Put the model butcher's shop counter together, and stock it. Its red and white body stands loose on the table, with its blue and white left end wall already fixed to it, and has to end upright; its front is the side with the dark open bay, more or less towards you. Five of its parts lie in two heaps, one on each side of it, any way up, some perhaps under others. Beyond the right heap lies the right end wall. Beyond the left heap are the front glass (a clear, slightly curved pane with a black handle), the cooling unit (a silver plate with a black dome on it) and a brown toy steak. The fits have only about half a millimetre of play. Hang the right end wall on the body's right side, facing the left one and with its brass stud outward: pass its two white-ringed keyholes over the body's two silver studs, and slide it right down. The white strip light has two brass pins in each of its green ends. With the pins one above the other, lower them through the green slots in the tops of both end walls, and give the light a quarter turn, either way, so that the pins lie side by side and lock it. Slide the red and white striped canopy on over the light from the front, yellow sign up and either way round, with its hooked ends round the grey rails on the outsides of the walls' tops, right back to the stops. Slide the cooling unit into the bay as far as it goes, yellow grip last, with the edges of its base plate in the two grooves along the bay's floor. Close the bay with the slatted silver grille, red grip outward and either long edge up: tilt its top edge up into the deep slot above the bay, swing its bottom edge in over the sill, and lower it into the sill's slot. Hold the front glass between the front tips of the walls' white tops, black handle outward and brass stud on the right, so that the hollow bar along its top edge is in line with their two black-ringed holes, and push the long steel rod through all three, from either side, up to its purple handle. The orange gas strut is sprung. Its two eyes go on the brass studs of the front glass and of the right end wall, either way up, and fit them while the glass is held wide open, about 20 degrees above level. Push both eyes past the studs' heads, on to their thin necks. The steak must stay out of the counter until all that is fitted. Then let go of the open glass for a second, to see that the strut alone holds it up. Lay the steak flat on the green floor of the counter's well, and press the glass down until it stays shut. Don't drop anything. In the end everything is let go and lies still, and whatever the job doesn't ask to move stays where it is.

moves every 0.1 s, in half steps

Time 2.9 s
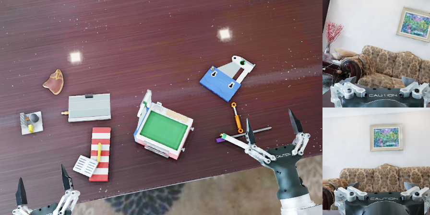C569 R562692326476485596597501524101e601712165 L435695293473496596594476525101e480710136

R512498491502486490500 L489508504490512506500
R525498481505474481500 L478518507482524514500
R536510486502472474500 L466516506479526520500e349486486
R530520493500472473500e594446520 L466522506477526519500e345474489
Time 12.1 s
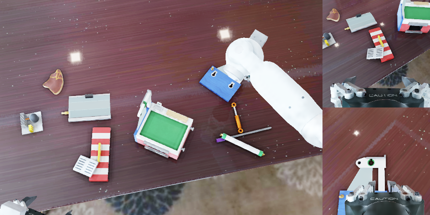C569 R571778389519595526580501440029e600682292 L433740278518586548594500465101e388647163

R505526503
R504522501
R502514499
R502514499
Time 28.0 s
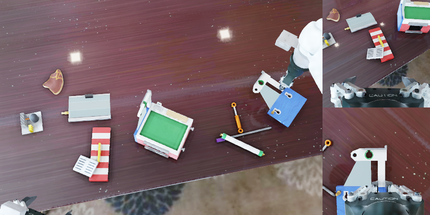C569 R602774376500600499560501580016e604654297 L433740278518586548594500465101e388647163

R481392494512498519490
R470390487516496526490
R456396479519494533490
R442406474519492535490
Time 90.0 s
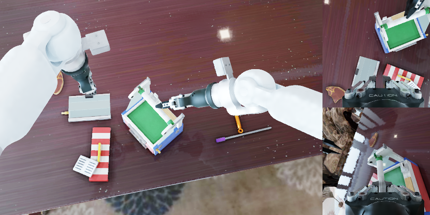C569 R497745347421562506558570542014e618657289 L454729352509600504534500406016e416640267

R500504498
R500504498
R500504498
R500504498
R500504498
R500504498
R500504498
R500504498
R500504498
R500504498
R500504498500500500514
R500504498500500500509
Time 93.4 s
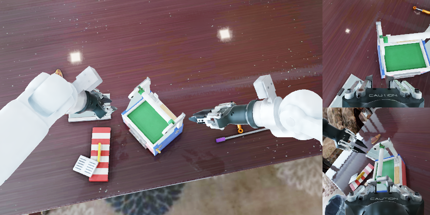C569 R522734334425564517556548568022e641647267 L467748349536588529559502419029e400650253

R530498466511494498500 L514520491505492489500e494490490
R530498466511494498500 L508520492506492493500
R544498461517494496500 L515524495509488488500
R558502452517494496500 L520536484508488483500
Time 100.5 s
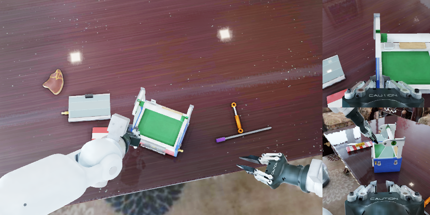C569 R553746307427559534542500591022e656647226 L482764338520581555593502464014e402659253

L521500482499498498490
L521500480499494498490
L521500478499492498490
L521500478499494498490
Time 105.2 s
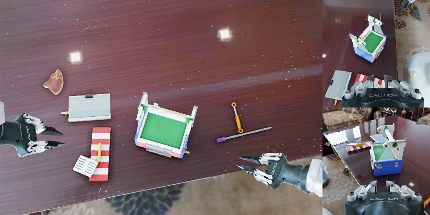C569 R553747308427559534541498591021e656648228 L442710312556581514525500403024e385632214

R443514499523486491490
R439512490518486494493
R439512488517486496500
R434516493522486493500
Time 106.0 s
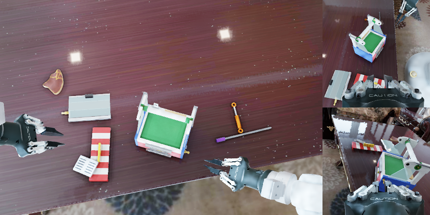C569 R529752307426555539522465591013e649651253 L442710312556581514525500403024e385632214

R443514489518486494500e477528546
R438518494523486491500e469536552
R444512493518488494500
R444514493520488494500
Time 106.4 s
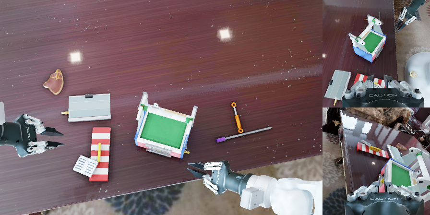C569 R517755306426554540511451586013e643656263 L442710312556581514525500403024e385632214

R437516498525486491500
R444514493518486492500
R445512498520488494500
R438516500525486491500
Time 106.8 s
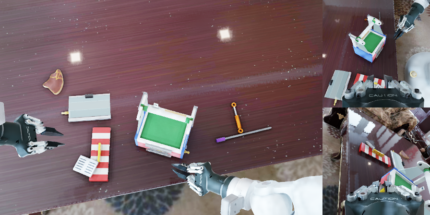C569 R505758305425551541500437578013e634662274 L442710312556581514525500403024e385632214

R444514495518486492500e462536532
R445514498520488494500e463538528
R439518498524488493500
R444514495518488494500
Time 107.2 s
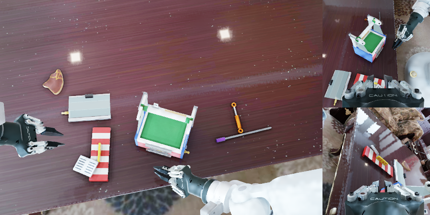C569 R493761304423549542490426567013e624669282 L442710312556581514525500403024e385632214

R447514500518488492500
R438516502525486491500
R444512495520488494500
R449516496520488492500e454530520
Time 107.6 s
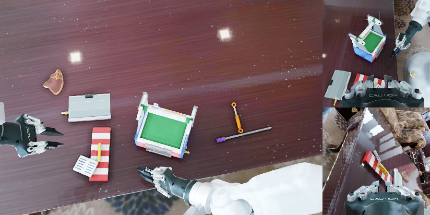C569 R482763304422546542480418554013e613674288 L442710312556581514525500403024e385632214

R441520499525486489500e444532522
R445516499520488492500
R447514500520488494500
R449518500520488492500
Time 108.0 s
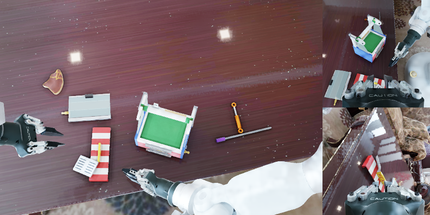C569 R470766304420544542471412538013e603679292 L442710312556581514525500403024e385632214

R448516496518488492500
R473510502512494494500
R479508503509496496500
R477508503511494496500
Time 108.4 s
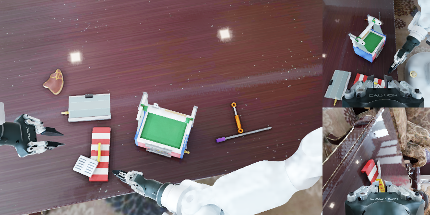C569 R463768303420543541466410528013e594680295 L442710312556581514525500403024e385632214

R473506500509494496500
R483508504507496496500e485510501
R483504502507496497500e490510498
R485504503507498497500
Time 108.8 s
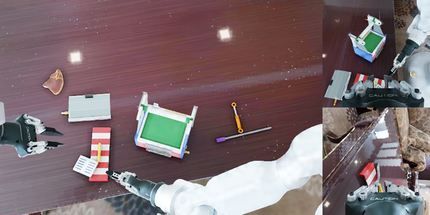C569 R459769303419542541464409522013e590682295 L442710312556581514525500403024e385632214

R485504501507496497500
R487504501505496497500
R489506502505498497500
R491500502
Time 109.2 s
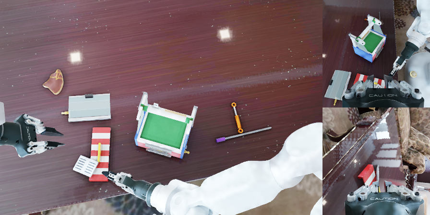C569 R456769303419542541462409518013e587682296 L442710312556581514525500403024e385632214

hold
hold
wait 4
R486516509501498502500
R472528516501498506500
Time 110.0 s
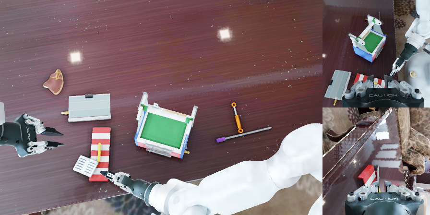C569 R454771304418541540463409517013e585684296 L442710312556581514525500403024e385632214

R474528515501500506500
R478520515
R479516512
R479512512501500504500e495528487
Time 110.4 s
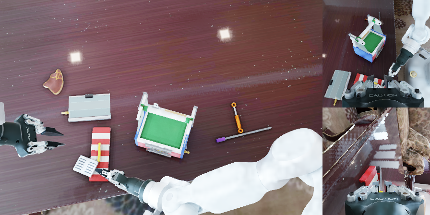C569 R449775306417539540465408516013e581688294 L442710312556581514525500403024e385632214

R484510509e502530484
R495510505
R492504506
R489504504
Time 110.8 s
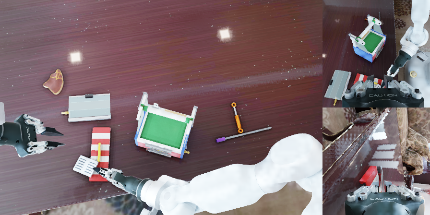C569 R447777308417538541466407516013e581692292 L442710312556581514525500403024e385632214

R485504505
R487506505
R489504504e502518490
R496502501e507516489
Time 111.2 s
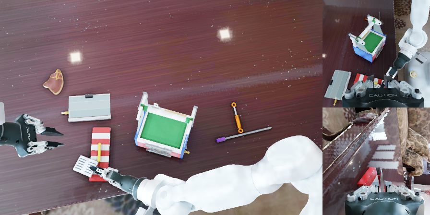C569 R445778308417538540466407516013e580693292 L442710312556581514525500403024e385632214

hold
hold
hold
hold
R500500500500500500487
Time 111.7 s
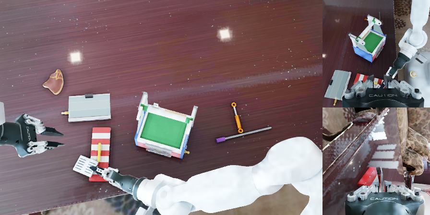C569 R445778308417538541466407516010e580694291 L442710312556581514525500403024e385632214

R500500502500500500487
R500500502500500500493
hold
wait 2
R500476500
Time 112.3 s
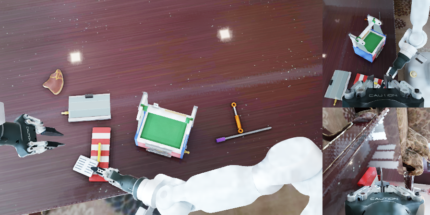C569 R445778308417538541466408516004e581693291 L442710312556581514525500403024e385632214

R500452500
R511422498496504509497
R524410493490508516497e566490491
R544428488484512523497e585512470
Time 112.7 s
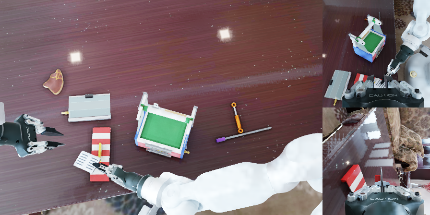C569 R450764309416534543473406522004e590691291 L442710312556581514525500403024e385632214

R551444483479516530497
R560458481477518529497
R559456483477516529497
R557456483477516529497
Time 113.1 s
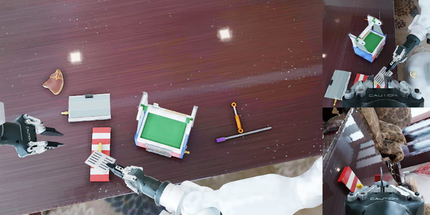C569 R462755307416524549496408539004e606694282 L442710312556581514525500403024e385632214

R559458485479518530497
R557456483479518530497e563516443
R559458483477516529497e561512440
R561456485476516531496
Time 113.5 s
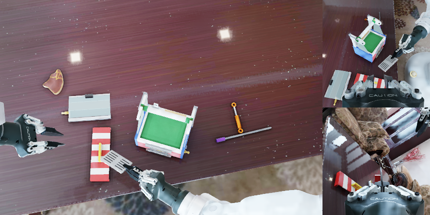C569 R475747305418515556520417552004e619696271 L442710312556581514525500403024e385632214

R560456487479518530497
R558458487479518530497
R559456485479518530496
R560458487479518530497
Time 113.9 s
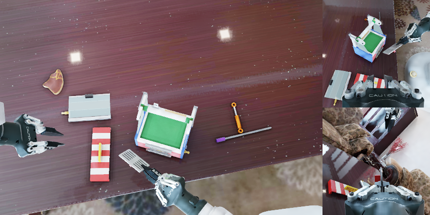C569 R488739303424507565544433559004e628696262 L442710312556581514525500403024e385632214

R561456485479516530497
R560458487479516530496
R560456487479518530497e538488451
R560456487477518528496e536488451
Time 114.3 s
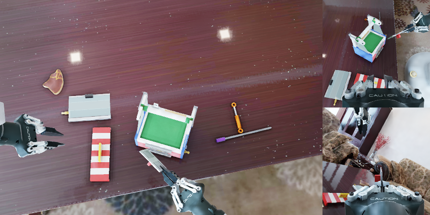C569 R500731301432503573564453562004e635693254 L442710312556581514525500403024e385632214

R562458488477518529497
R535472492488510518497
R508490494497502505496
R500494500
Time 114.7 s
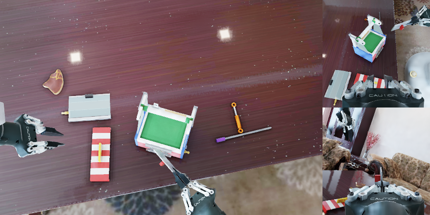C569 R507727300436502577571465561004e639691250 L442710312556581514525500403024e385632214

R500496500
hold
R500496500
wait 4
L528506492507494489500
L555514482511486478500
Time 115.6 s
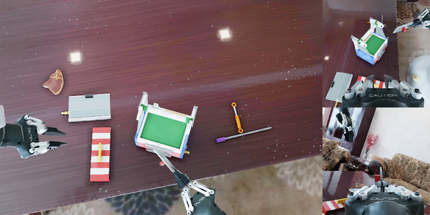C569 R507727300436502577571465561004e639691250 L444711311559578519529502404024e384634211

L551516477506492483500
L554512478508494483500
L564512480513488478500
L549514474506492483500
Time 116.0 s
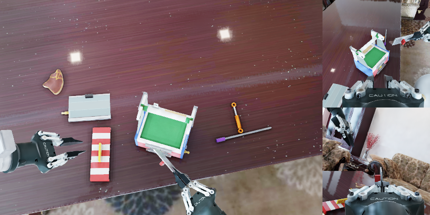C569 R507727300436502577571465561004e639691250 L455714307567568529536504407024e382641202

L553512475506492483500
L562512482514488476500
L551516473506492481500
L553514475506492483500
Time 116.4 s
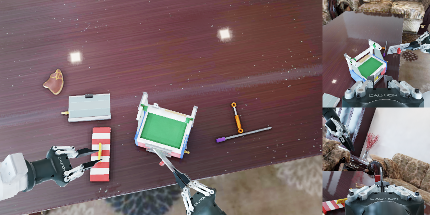C569 R507727300436502577571465561004e639691250 L464717304573557539544505410024e381645195

L562510482511488478500
L551516473506492483500
L551514477506492483500
L560512481511488478500
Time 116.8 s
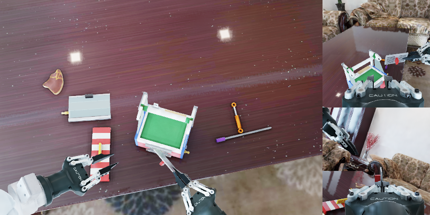C569 R507727300436502577571465561004e639691250 L475719301576543549552506415024e381648193

L549518474506492483500e500516498
L547514476506492485500e499516506
L548504489510490482500
L553512477506494483500
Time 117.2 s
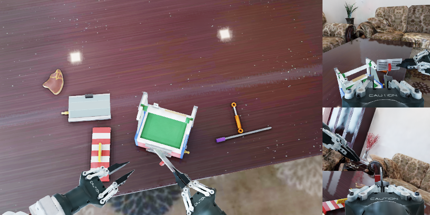C569 R507727300436502577571465561004e639691250 L484722298577530556558503419024e381650195

L530510484504496491500
L526508487504496493500
L527506492504496491500
L530508486502498490500
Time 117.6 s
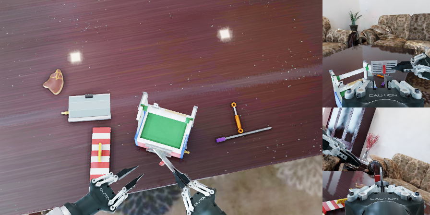C569 R507727300436502577571465561004e639691250 L489723296577523560561502421024e381652199

L521506490502498492500
L518504492501498494500
L518504494503498497500
L518504492503498495500
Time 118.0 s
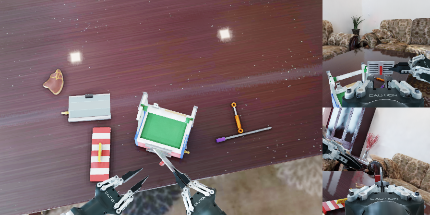C569 R507727300436502577571465561004e639691250 L492724295576519562563501422024e381653203

L518504492501498494500
L514504493e501516504
L509500496e500512498
L504496501
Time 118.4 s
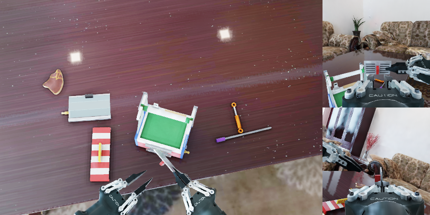C569 R507727300436502577571465561004e639691250 L494725294576518563564500423024e382655205

hold
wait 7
L515504514500498500500
L525508524
L526506520
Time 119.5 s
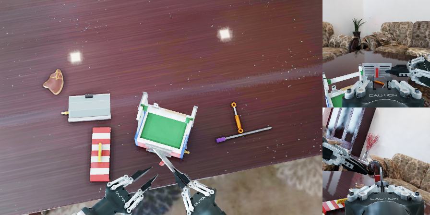C569 R507727300436502577571465561004e639691250 L498725296576517563564500423024e382656210

L516508520
L514508518500498500500
L512506517e505518515
L509506512e503516507
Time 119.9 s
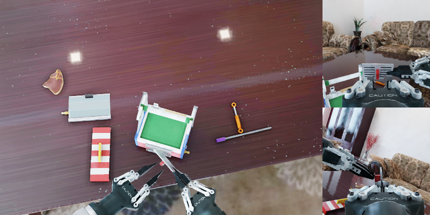C569 R507727300436502577571465561004e639691250 L501727299575517564564500424024e383659215

L507502512
L507504512
L507504512
L507506512
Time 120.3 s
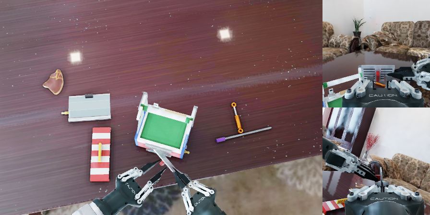C569 R507727300436502577571465561004e639691250 L503727301575517563564501423024e384660217

L503504507
L499504504
L497502503
L497502503
L495502503
L498502501
L498500501
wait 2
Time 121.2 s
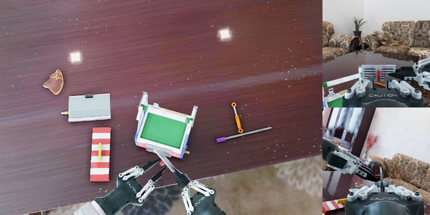C569 R507726300436502577571465561004e639691250 L504727302575517564565500424024e384661218

L500500500500500500476
L498500500500500500476
L498500500500498500485
L500500500500500500494
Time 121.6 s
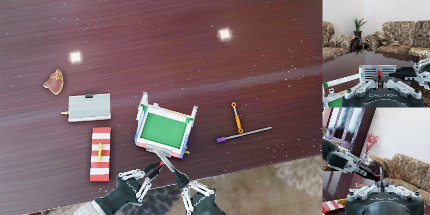C569 R507726300436502577571465561004e639691250 L503727302575517564565501424007e384661218

L500500500500500500494
L500500500500500500494
hold
R500500500500500500514
R500500500500500500509
R500500500500500500507
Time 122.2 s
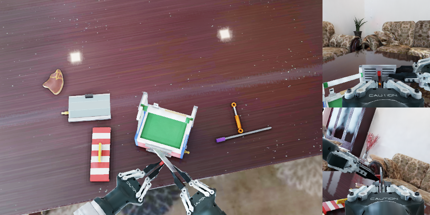C569 R507726300436502577571465561012e639690249 L503727302575517564565501424007e384661218

hold
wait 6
R518500477
R537500455
R556512464489494493500
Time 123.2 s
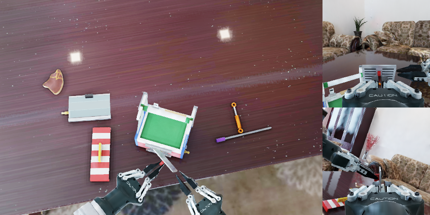C569 R512727295435503576571465562012e642686247 L503727302575517564565501424007e384661218

R564518488480488489500
R545504502488492491500
R537504517488490491500
R543514526478484487500
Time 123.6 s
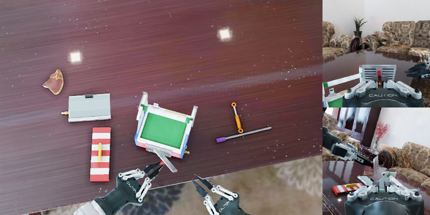C569 R522731295430518569562469572012e650669243 L503727302575517564565501424007e384661218

R538504529488490489500
R532498528488488491500
R542512530478484489500
R539500534490492491500
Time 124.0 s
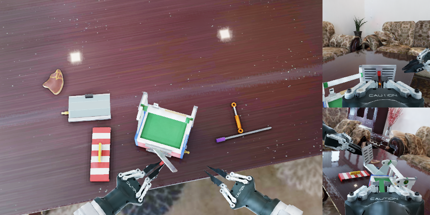C569 R530733301426532559554475581012e654653236 L503727302575517564565501424007e384661218

R538504531490490489500
R547518529478484487500
R543506537490492489500
R541506536490490489500
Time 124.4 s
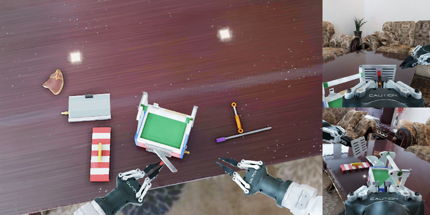C569 R537735305424543548545481588012e655647232 L503727302575517564565501424007e384661218

R548518532479484485500
R544508539488492489500
R535504533490492491500
R536514523484488490500
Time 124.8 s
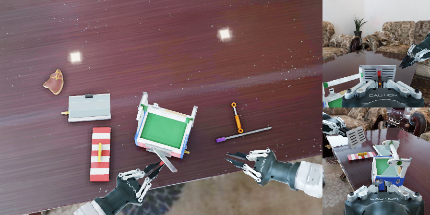C569 R545738310424555535535489593012e656646231 L503727302575517564565501424007e384661218

R541508536488490489500
R524506522494496492500
R518502519495496495500
R518506512491494496500
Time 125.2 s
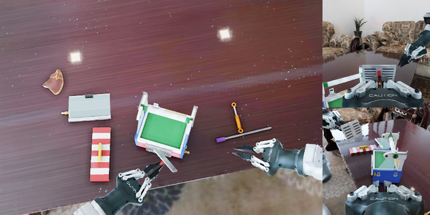C569 R550740313425561527530494595012e655647232 L503727302575517564565501424007e384661218

R522504520493496496500
R517504514495496497500
R514504511495496495500
R512504511495496495500
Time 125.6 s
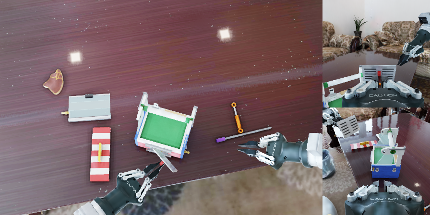C569 R553741315426564522527498596012e655649234 L503727302575517564565501424007e384661218

R512502511495496497500
R514504511495496497500
R510502511
R503500507
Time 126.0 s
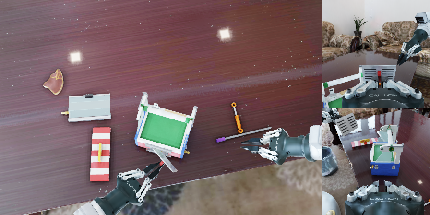C569 R555741317427566519525500597012e655650236 L503727302575517564565501424007e384661219

hold
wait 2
L496530507492490506494
L492560515483480510494
L501546506487486505494
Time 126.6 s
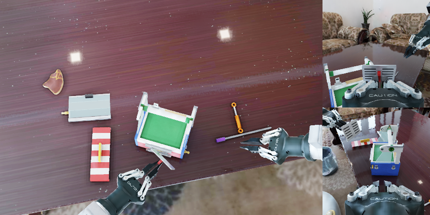C569 R555741317427566519525500597012e655650236 L502734304568525569571499430007e385663221

L499546506488486507494
L492562515483480510494
L500544508486488507494
L499542512488486507494e511530515
